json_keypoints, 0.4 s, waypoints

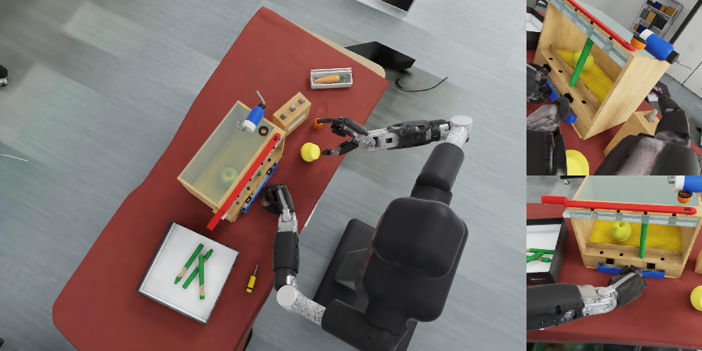R 329 -264 205, 86 49 -17, 51 -73 46, 85, tips 20 -15 139, 25 93 144, 4 36 87, -12 31 84, -31 30 83. L 435 -61 20, 81 -15 -57, -18 -98 0, 13, tips 14 25 139, 12 62 144, 15 37 84, 30 31 80, 47 27 75. Camera 324 192 1409, 10 -21 -97, -91 -42 0
{"right": {"points": [226.2, -322.1, 226.3, 302.4, -225.7, 181.3, 355.4, -301.7, 229.6], "thumb": [20.0, -15.1, 139.0], "index": [25.1, 92.9, 144.2], "middle": [4.2, 36.0, 87.4], "ring": [-12.2, 30.9, 84.3], "little": [-30.7, 30.2, 82.5]}, "left": {"points": [338.7, -43.1, 88.9, 432.3, -77.4, 20.1, 438.4, -44.9, 20.1], "thumb": [13.7, 25.0, 139.1], "index": [12.3, 62.3, 143.9], "middle": [14.5, 37.0, 84.0], "ring": [29.7, 30.7, 79.9], "little": [46.6, 26.9, 74.9]}}

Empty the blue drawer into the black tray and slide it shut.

{"right": {"points": [226.2, -322.2, 226.3, 301.5, -224.5, 180.5, 356.3, -302.9, 230.4], "index": [25.1, 92.8, 144.2]}, "left": {"points": [268.3, -28.4, 92.6, 363.1, -56.5, 23.8, 366.8, -36.8, 23.8], "thumb": [13.7, 25.3, 139.0], "index": [12.3, 61.7, 143.7]}}
